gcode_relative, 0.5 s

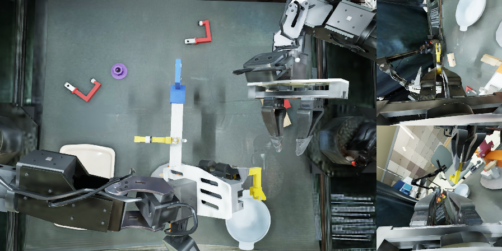R -12 -192 297, -99 5 -13, 13 63 -77, 27. L -55 -112 286, 5 -82 -58, 6 58 -81, 10. Camera -3 -2 699, 7 -5 -100, 0 -100 5

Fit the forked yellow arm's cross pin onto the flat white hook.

T1 G91 G1 X4.1 Y21.4 Z-17.8 A-3.1 B1.6 C1.6 S27.7
T2 G91 G1 X2.2 Y-0.1 Z-1.7 A0.0 B0.1 C0.2 S0.0
